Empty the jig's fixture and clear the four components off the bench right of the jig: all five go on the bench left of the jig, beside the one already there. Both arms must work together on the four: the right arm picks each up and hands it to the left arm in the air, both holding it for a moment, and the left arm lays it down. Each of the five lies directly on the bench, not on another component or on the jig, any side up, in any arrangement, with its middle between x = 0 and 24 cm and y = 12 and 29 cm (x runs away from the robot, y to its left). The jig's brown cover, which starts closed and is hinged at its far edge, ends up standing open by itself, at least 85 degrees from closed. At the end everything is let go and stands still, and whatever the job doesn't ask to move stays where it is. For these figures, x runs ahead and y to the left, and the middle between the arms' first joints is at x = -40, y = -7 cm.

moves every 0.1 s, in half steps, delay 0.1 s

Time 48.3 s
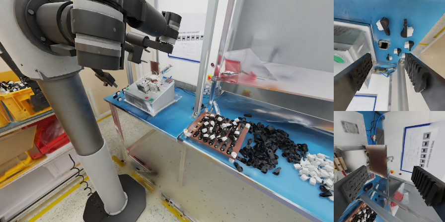C534 R462560517557547568530412536070e498525432 L387622524533585541416507553051e305603450

R501492469e510516490
R501502492
hold
hold
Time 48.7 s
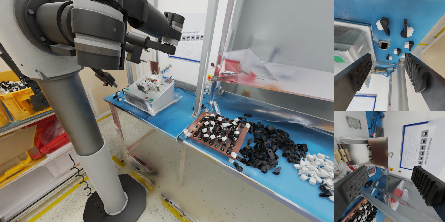C534 R462560514557547568530412536070e500526431 L387622524533585541416507553051e305603450

hold
hold
hold
hold
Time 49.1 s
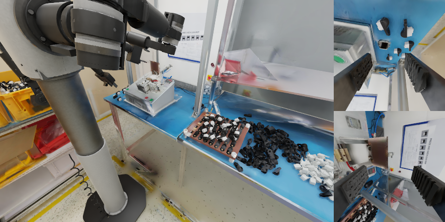C534 R462560514557547568530412536070e500526431 L387622524533585541416507553051e305603450

hold
hold
hold
hold
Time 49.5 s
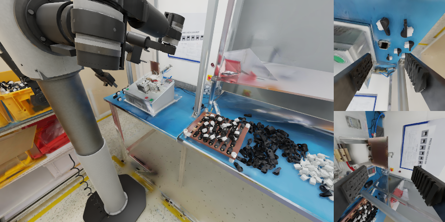C534 R462560514557547568530412536070e500526431 L387622524533585541416507553051e305603450

hold
hold
hold
hold
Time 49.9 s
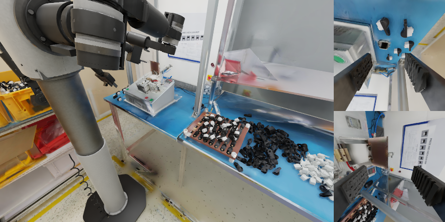C534 R462560514557547568530412536070e500526431 L387622524533585541416507553051e305603450

done
